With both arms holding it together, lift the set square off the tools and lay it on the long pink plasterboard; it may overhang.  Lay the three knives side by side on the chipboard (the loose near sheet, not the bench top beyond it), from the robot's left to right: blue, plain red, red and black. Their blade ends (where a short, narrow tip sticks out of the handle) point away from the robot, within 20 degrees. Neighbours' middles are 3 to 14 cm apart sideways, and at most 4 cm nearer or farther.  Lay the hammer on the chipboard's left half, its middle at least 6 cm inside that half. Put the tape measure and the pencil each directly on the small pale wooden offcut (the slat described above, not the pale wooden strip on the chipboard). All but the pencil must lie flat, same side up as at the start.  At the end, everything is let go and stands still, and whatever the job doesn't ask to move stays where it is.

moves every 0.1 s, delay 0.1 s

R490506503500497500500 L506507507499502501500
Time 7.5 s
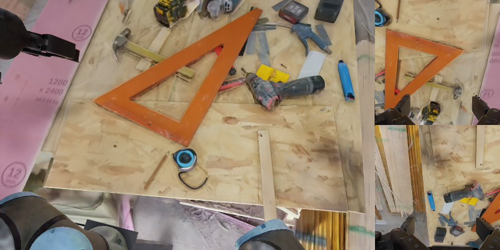C564 R577595306508588546402498522088 L420598342509590543403499523088

R479512506500494500500 L513513514498504502500
R459524513501488500500 L525526528496508504500
R448531517501484500500 L533534537494510505500
R437537520501481500500 L540542545493512506500
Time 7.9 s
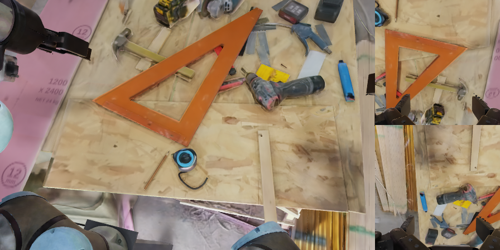C564 R565603310502588547400497509088 L427606350509592538405496531088

R435538520501480500500 L542542546493513507500
R433539520501480500500 L542542547493513507500
R434540521501480500500 L542542547493513507500
R434539521500480500500 L542542548493513506500
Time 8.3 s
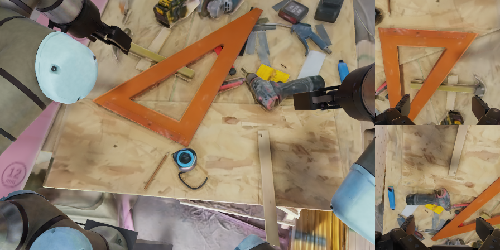C564 R542616317490588547401497484088 L442621367506596528412492546088

R434540520500480500500 L543543547493513506500
R434540520500480500500 L543543547493513506500
R434540520501481500500 L542543547493513507500
R434540520501481500500 L542542547493513507500
